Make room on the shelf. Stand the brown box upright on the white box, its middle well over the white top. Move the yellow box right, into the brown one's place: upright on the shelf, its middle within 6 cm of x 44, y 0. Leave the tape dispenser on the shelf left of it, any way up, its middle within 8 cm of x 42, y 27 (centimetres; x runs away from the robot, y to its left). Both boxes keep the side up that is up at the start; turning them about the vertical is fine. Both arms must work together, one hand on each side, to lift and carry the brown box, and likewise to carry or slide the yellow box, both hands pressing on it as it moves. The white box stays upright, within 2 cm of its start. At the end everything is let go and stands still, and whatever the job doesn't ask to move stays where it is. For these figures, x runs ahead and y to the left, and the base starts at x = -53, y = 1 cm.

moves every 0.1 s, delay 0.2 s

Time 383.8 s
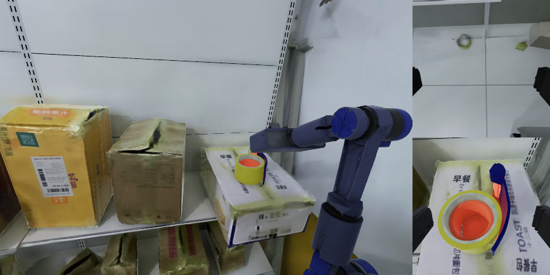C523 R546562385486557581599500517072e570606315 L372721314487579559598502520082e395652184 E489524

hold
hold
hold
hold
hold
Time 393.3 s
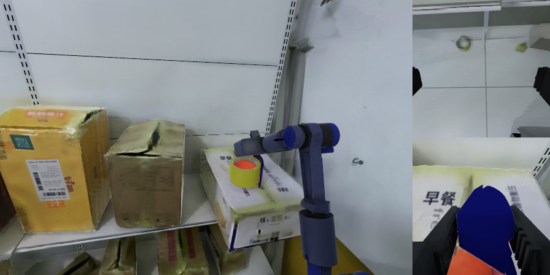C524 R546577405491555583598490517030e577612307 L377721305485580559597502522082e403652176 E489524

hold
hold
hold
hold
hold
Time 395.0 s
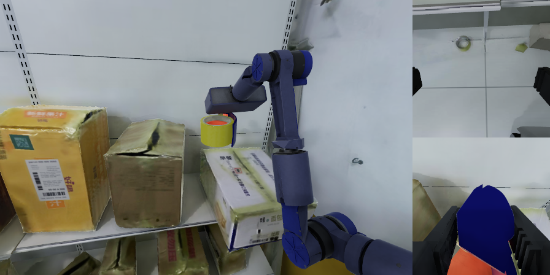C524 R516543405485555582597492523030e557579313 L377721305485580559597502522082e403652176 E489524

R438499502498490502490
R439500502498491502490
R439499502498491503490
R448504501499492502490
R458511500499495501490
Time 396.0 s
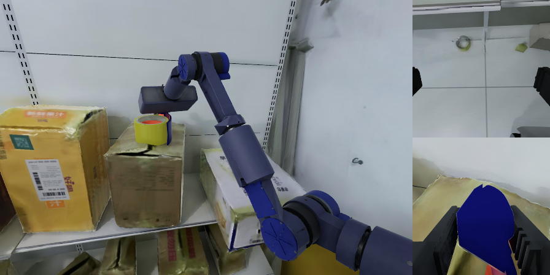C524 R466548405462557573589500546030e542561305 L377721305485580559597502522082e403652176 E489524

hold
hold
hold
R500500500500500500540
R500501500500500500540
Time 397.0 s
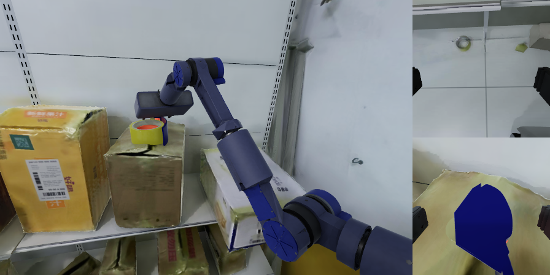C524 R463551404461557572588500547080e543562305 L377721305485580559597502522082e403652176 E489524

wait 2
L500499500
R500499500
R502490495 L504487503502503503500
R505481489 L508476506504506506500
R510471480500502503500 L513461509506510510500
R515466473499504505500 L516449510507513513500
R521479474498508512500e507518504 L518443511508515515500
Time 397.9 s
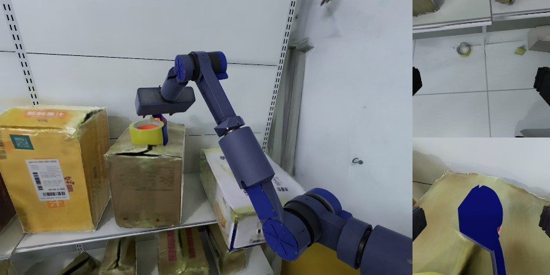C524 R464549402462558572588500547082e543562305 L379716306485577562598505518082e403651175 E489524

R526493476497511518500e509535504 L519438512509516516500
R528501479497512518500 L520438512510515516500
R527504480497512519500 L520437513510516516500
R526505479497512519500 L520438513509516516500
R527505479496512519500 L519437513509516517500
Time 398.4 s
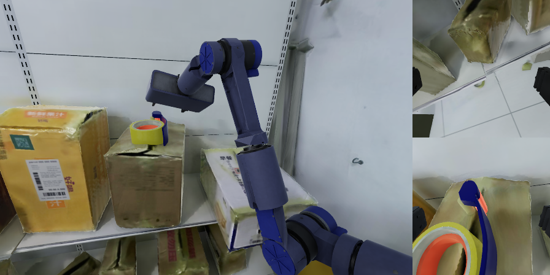C524 R478538388460550577591528529082e545575305 L390681314485560579593535492082e397649170 E489524

R527505479496512519500e505528493 L521437514510515517500
R526504480497512518500e506525494 L521438515510514516500
R527505480497513518500 L524439519510511517500
R526506480496513519500 L526441522510508518500
R519514480496511519500 L529442523510507518500
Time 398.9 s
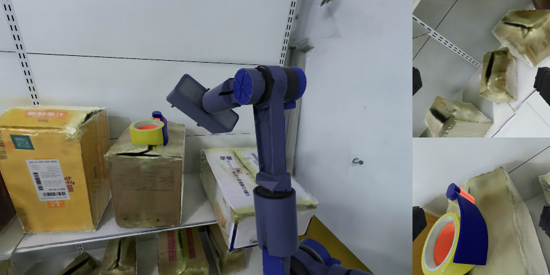C524 R493540378463541583579561505082e546591300 L401647322492541591572565476082e384647176 E489524

R514523480496509520500e507535484 L529443524510506518500
R506537481496508521500e513545478 L530441525510506518500
R501545483496507521500 L529442525510506518500
R499547482496506520500 L529444524510505518500
R497549483496506520500 L529444523510505517500
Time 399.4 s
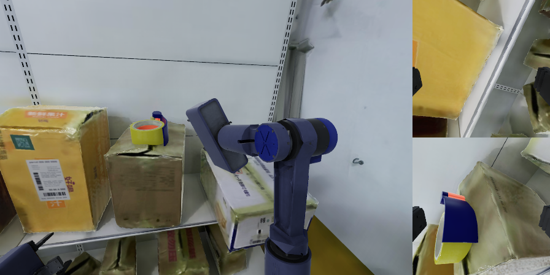C524 R500551367464534587549586486082e548609288 L417618334493523597542589482082e383648200 E489524

R497545485496505518500e519540462 L526449521510505515500
R498539486496504515500e520533467 L523456518508505514500
R499533488497504513500 L519462515507504512500
R499528490498504511500 L517467513506503509500
R499521493498502508500 L512475510504502507500
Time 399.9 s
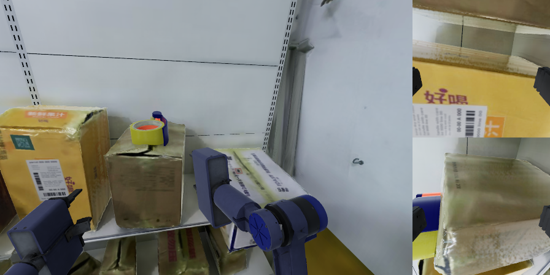C524 R499574359462528588515596476082e555631268 L430592345498505600512599495082e382643225 E489524

R499517494499501506500 L510480508503502506500
R500508497499501504500 L505490504502501503500
R500502499 L501497500
hold
hold
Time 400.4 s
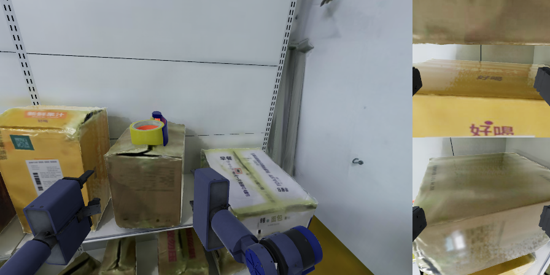C524 R499583356462526589502596473082e560637259 L435582350501500600501600500082e382639235 E489524

hold
R496499516 L499499515
R493499531 L498498530
R493499537 L497498535
R493498538 L497498535
R493498533 L498498531
R495499526 L498498525
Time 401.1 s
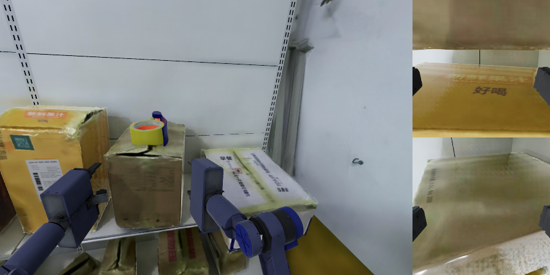C524 R496583368461526588502596472082e558634264 L434583361501500600501600500082e382636240 E489524

R492500513 L504499513
R489499502 L510499503
R489499500 L511499501
R489499500 L510499501
R490500499 L508500500
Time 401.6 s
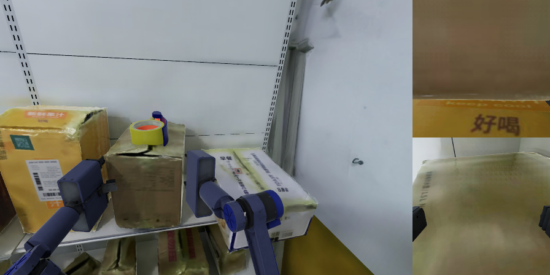C524 R492583377462526589502596472082e556631270 L436582370501500600501600500082e385633246 E489524

R491500498e502499505 L508500500
R494500498e503500505 L506500500
R497499499 L504500500
R497499499 L504500500
R496500498 L504500499
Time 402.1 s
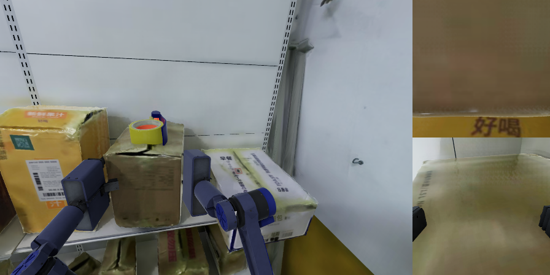C524 R490583378464526590503596473082e555629271 L436582370498500600500600500082e387633248 E489524

R496500498 L504499499
R497500498 L504499500
R497500498 L504500500
R497499499 L504500499
R499487498 L506488499
R501476497 L508476499
R503462497 L511462498
R504452496 L513452497
R504449496e489473525 L513449497
R505448496e492470529 L513448497
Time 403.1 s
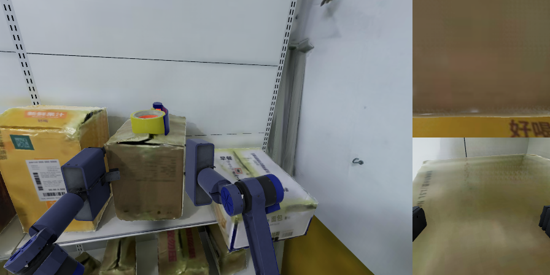C524 R493572378465527589503596472082e551624275 L438572370498501600501600499082e389628254 E489524

R505449496 L513449497
R505447496 L514447496
R512451497 L520451498
R519457497e504471528 L527457500
R532473500501500501500e516485528 L540473502501503500500
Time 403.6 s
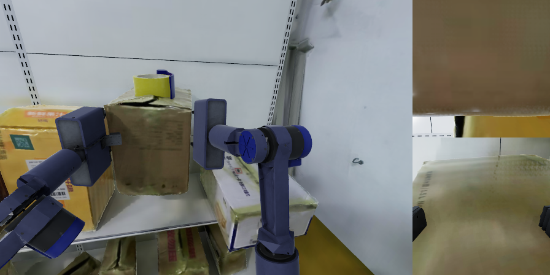C524 R498546377465527589503596472082e545608287 L443546369498501600501600499082e396614270 E489524

R542488503501501500500 L550488504501503500500
R546496504 L553496506
R546498504500501501500 L554497506500503500500
R544498504 L552498506500504500500
R545498504500501501500 L553498506500503500500
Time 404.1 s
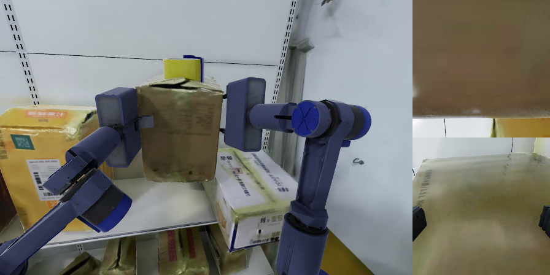C524 R518537378466527590502596472082e551603298 L464537373499501600501600499082e410602278 E489524

R546499504 L554498506
R544499503500501501500 L552498506501503500500
R546498504 L554498505501504500500
R546498504500501501500 L553498505500503500500
R546498504e514497511 L554497505e527473502
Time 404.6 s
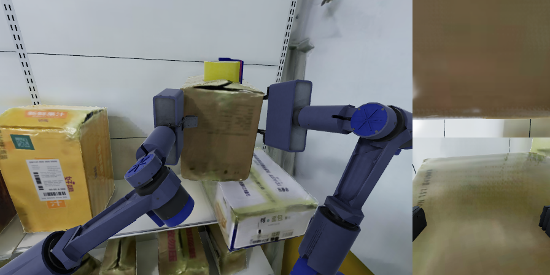C524 R544537382469527591502596472082e560604305 L489537378502501600501600499082e427594280 E489524

R546498504501501501500e514496510 L554497505501503500500e525470502
R541501504 L548499504501503501500
R539504504500501502500 L547502504500503501500
R527511503 L535509502
R515517501 L524516500e504493500
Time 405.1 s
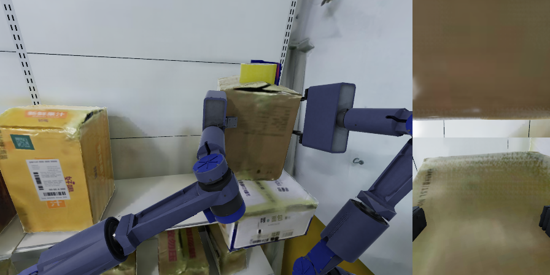C524 R569537385471526592501596473082e569603311 L514538383505501600501600499082e440583281 E489524

R507516500 L515516500e497493503
R502513500 L508511499
R498506499 L506505498
R497501499 L505500498
R497500499 L504499499
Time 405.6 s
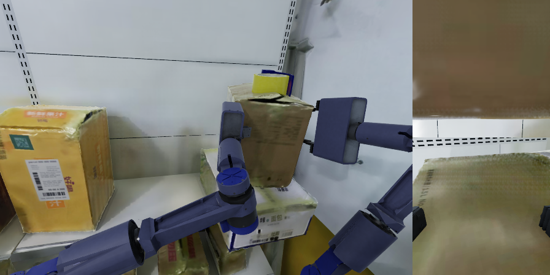C524 R577544386472526592500596473082e573608310 L522544384505501600500600499082e444580280 E489524

R496499499 L504499498
R496499499 L504499498
R496500499 L505499498
R496500499 L505499498
R496499499 L504499498
R504499498 L497499498501502499460
R512499498 L489499498501502499460
R514499493 L482499496500501500460
R516499487 L476500494500500500460e473502508
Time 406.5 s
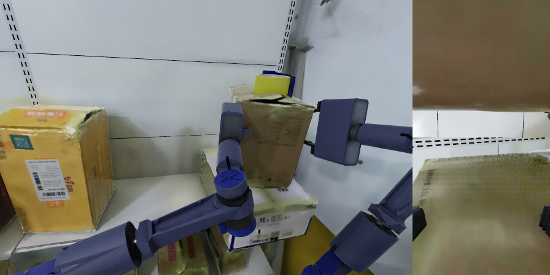C524 R578545385470526592499596473082e574609310 L522544383508500600501600500063e441582280 E489524

R511499470 L466501480500500500466e463509508
R507499455 L458500467500500500481
R497501450 L456505469493500491494
R488502451501500499500 L457509476487501484500
R465505472502500498500 L460511481484502481500
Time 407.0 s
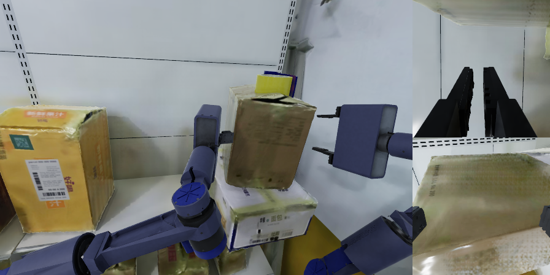C524 R582545370469526591500596473082e575608311 L508543371511501599504600499006e427588282 E489524

R447507494504500499500 L465511486484503479500
R440510499503499498500 L466511487483503478500
R440510499503499498500 L465512487483502479500
R439510499503498498500 L466511486483502479500
R439511500503498498500 L466511486483503478500
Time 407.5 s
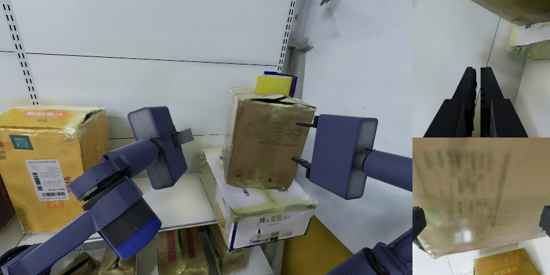C524 R560547360470521593502598478082e567616300 L487549362520524595539587470003e419599279 E489524

R439510499504499498500 L466511486483503478500
R440510498504500498500 L466511486483502478500
R442513496504500500500 L457509485482500482500
R441515493505501502500 L446508484481499485500
R444516492505501503500e490514464 L440505485482497489500
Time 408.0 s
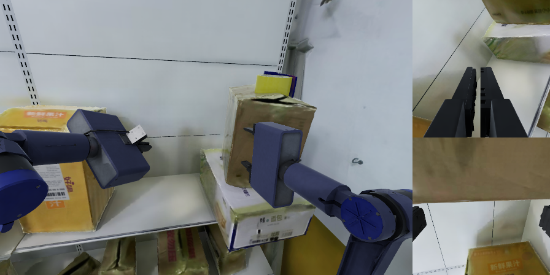C524 R528552359469516594504599485082e562627283 L468555354537541583566551445003e416606276 E489524

R444516492505501502500e489511466 L436503486482496491500
R447516492504501502500 L439501487484496492500
R450514492505501502500 L443501487485496493500
R458512494504501502500 L451501489487496495500
R465510495503501501500 L459500491489497495500
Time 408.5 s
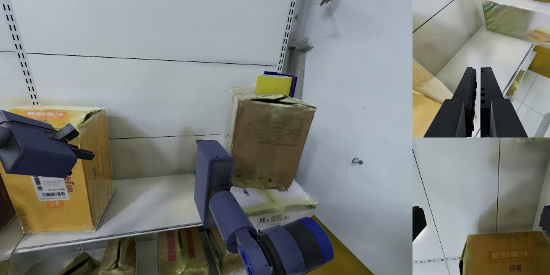C524 R501560356471507596499600493082e559632269 L439558347542557570576519439003e408602280 E489524

R471508495503501501500 L467500493492497496500e466491500
R477506496 L473500495494498497500e463493497
R488503498 L484501497496499499500
R497500499e502499504 L495500499
Re503500505
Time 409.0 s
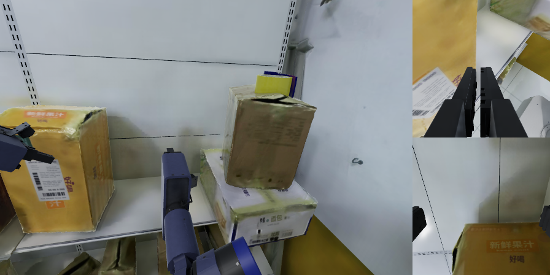C524 R483565353473500596496600498082e555632264 L418559342544567560581500441003e393596281 E489524

hold
hold
B501505502
B502510504
B504515505
B505518506
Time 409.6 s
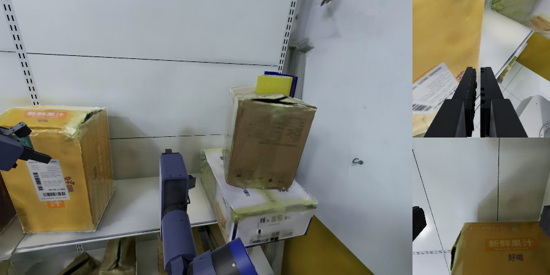C524 R482566352473501596496600498082e555632264 L417559342544567560581499441003e391595281 E489524

B505519507
B505518507
B505518507
B505518506
B505518506
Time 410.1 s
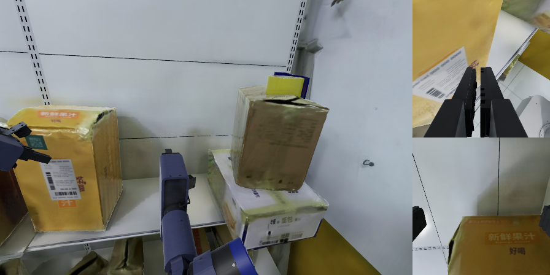C525 R479570356475501597496600498082e550636266 L413564346545567559580499440003e387600286 E489524

B505519507
B505519507
B505518507
B505518507
B505518507
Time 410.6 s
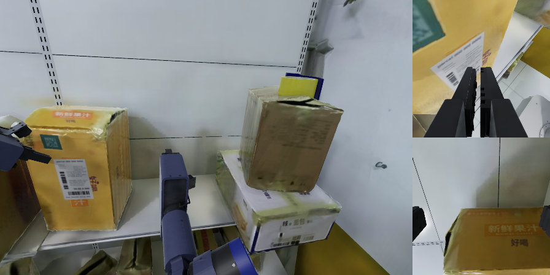C524 R477569358474501596496600498082e549636269 L412563348544567559581499441003e386599287 E489524

B505518507
B505519506
B505519506
B505519507
B505518507
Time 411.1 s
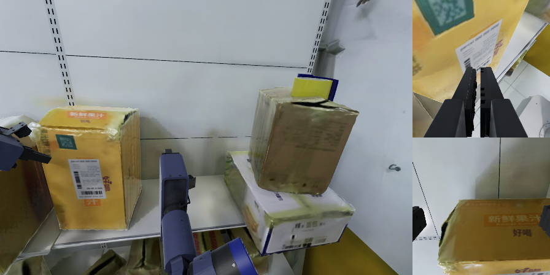C524 R478568357475501597496600498082e548635267 L412562348545567559580499440003e386598287 E489524

B505518507
B505518507
B505518507
B505518506
B505518506
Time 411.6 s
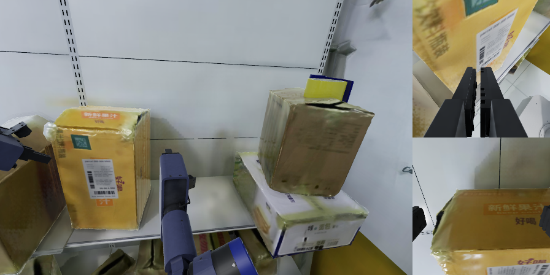C523 R482566359473501596496600498082e554632271 L416559349544567560581499441003e391595288 E489524

B505518507
B505519507
B505519507
B504514505
B503509503
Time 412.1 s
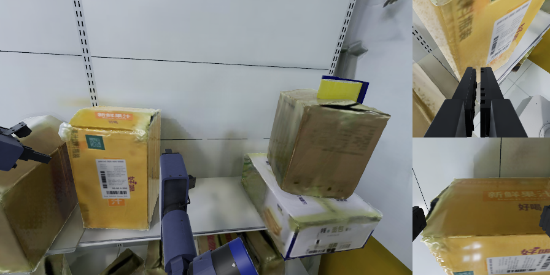C524 R478571353474501596496600498082e550638265 L412565343544567560581499441003e387601283 E489524

hold
hold
hold
hold
R496497510501501500500 L499500514500501500500
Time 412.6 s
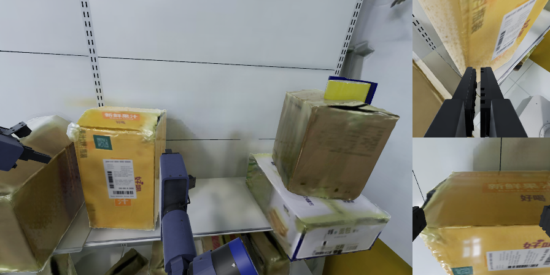C524 R481568355475501597496600498082e551634265 L415561346545567559580499439003e388597285 E489524

R492495520 L497501528
R493497528 L498503537500501499500
R494498532 L499504542e488492500
R496499531e502491521 L500504539e490491501
R497499528e503491521 L498504534
R497499522 L499504527
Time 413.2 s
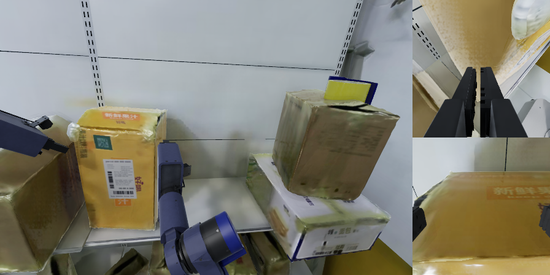C524 R477566367476500597496600499082e549630271 L415563362547567557578498438003e386594286 E489524

R498499518 L500502523
R494499509 L506501512
R489500502 L511499503
R488500499 L512500500
R489499500e499494507 L511500500
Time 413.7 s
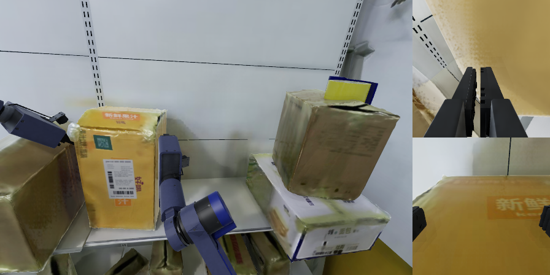C524 R475567376476500597496600499082e550626277 L416564374547567558578499438003e386590287 E489524

R491499500e501494510 L509500500
R491499499 L509499500
R493499498 L507499500501501500505
R496499498 L504500500501501500506
R497500499 L509498499501503499506
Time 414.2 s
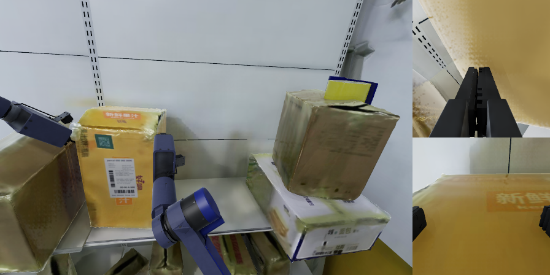C524 R473567377479500598495600499082e548624279 L418564374544568559580499440001e388590288 E489524

R497500499 L505499499501502500506
R496499498 L504499499501501500506
R496499498 L503499499500501500505
R496499498 L504499500500502500505
R496499498 L504499499500502500506
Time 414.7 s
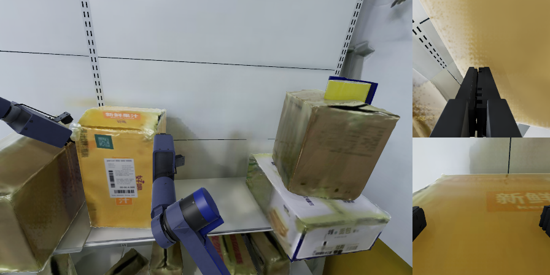C524 R473567377479500598495600499082e548624279 L418564374544567559581500441001e389591288 E489524

R496499498 L504499499500501500506
R496500498 L504499499501501499506
R496500498 L503499499501501499506
R496499498 L503499500500501500506
R496499498 L504500500500502500506
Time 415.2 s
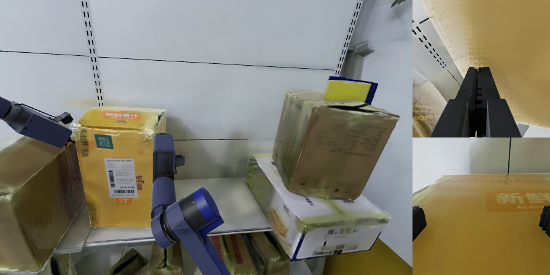C524 R473567377479500598495600499082e548624279 L418564374544568559581499441000e389591288 E489524

R496499498 L504500499500502500506
R496499498 L504499499500501500506
R496499498 L504499499501501500506
R496499498 L503499499501501500506
R496499498 L504499499500501499506
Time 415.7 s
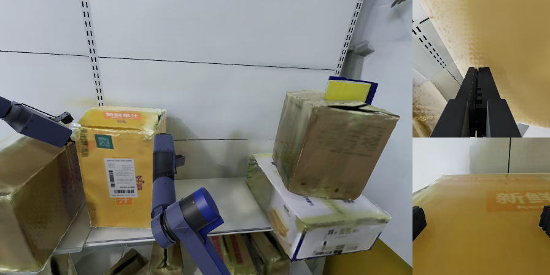C524 R473567377479500598495600499082e548624279 L418564374544568559580500441000e389590288 E489524

R496499498 L504499499500502499506
R496499498 L503499500500502500506
R496499498 L503499500500501500506
R496499498 L504500499501501500506
R496499498 L504500499501501500506
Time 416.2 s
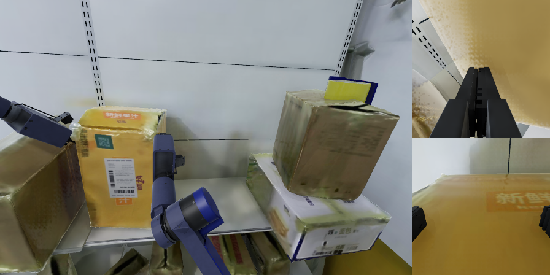C524 R473567377479500598495600499082e548624279 L418564374544568559580499440000e389591288 E489524

R496500498 L504499499500501500506
R495500498 L504499499500502500506
R496499498 L503499499500502499506
R496499498 L503499499500501499505
R496499498 L504499500501501500505
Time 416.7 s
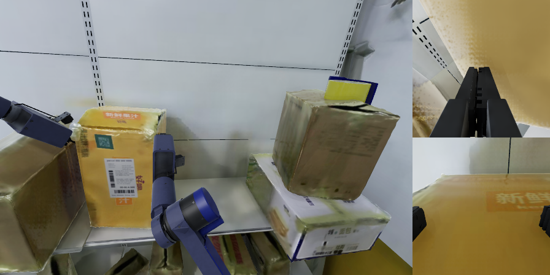C524 R473567377479500598495600499082e548624279 L418564374544568559580500441000e389591288 E489524

R496499498 L504499500501501500506
R496499498 L504499499500501500506
R496499498 L504499499500501500506
R496499498 L503499499501502500506
R496499498 L503500499500502500506
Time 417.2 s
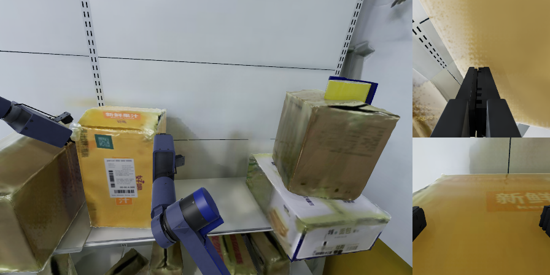C524 R473567377479500598495600499082e548624279 L418564374544568559581500441000e389591288 E489524

R496499498 L504499499500501499506
R496499498 L504499499501501499506
R496499498 L504499500500501500506
R504491499 L512491501500502500506
R512483500 L520483502501502500506
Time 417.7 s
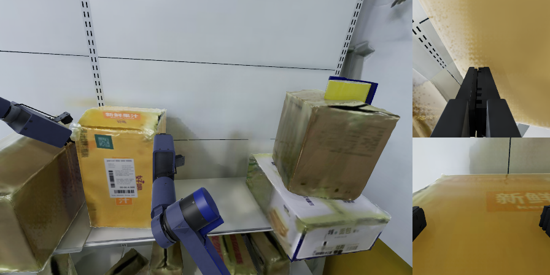C524 R473567377479500598495600499082e549624279 L418564374544568559581499441000e389590288 E489524

R528486503501500500500 L535486505501502500506
R539494504 L547494508500503500506
R545498505501501501500 L553498508500503500506
R545499506 L553498508501503500506
R545500506500501500500 L553499509500503499506
